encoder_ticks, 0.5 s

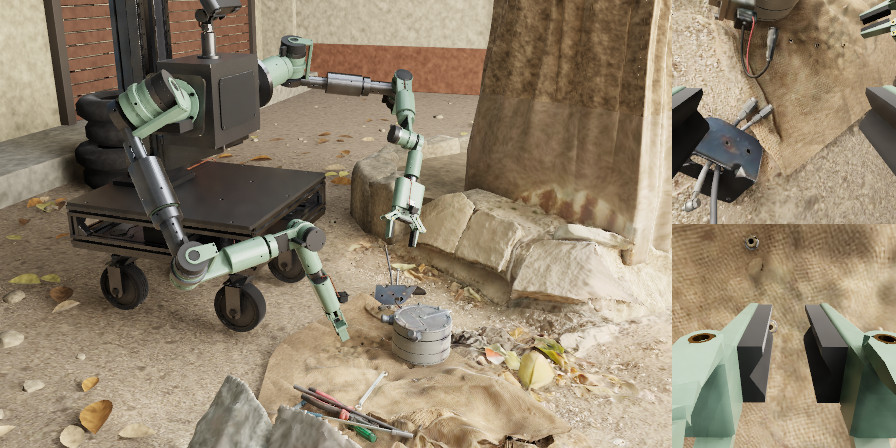R joints 123 -71 -128 -89 38 76 13, 409 -179 75, 26 25 -93, 64 -77 -2, 17. L joints 15 51 12 -94 -106 23 -8, 481 139 224, 3 -63 -77, -68 -58 45, 75. Camera 941 -1674 962, -32 88 -34, 94 34 0
3453,1236,592,1031,2480,2909,2197,17,2218,2626,2187,975,843,2312,1954,75

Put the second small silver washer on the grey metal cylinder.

3444,1198,556,1097,2436,2852,2191,17,2213,2627,2193,975,850,2311,1945,75
